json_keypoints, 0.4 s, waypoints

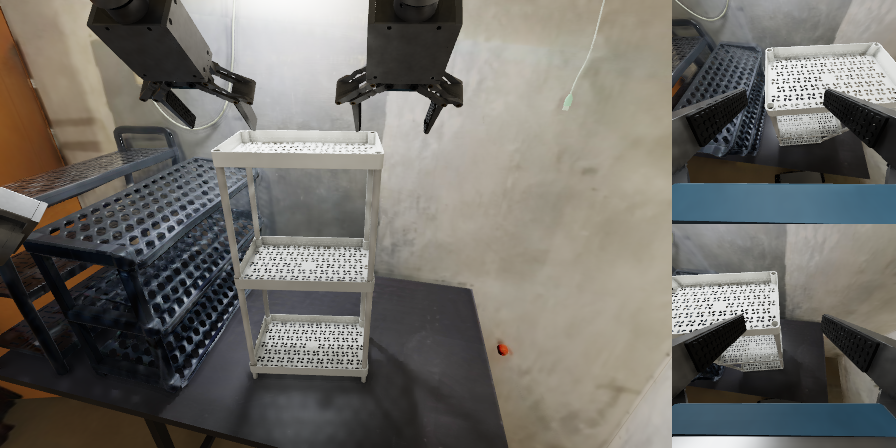R 543 -81 630, 77 -7 -64, -9 -100 0, 93. L 566 182 629, 76 -8 -65, -11 -99 -1, 92. Base. Camera 42 -1 728, 88 1 -47, 1 -100 0
{"right": {"points": [450.9, -72.9, 706.9, 547.9, -24.8, 630.3, 537.5, -137.3, 629.8]}, "left": {"points": [475.2, 191.0, 706.2, 560.3, 126.1, 628.1, 572.1, 237.8, 629.0]}, "base": [0.0, 0.0, 0.000]}

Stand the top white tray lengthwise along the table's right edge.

{"right": {"points": [450.8, -72.7, 706.7, 547.9, -24.7, 630.1, 537.4, -137.3, 629.7]}, "left": {"points": [475.1, 191.1, 706.0, 560.2, 126.2, 627.9, 572.1, 237.9, 628.8]}, "base": [19.5, -4.7, 0.013]}
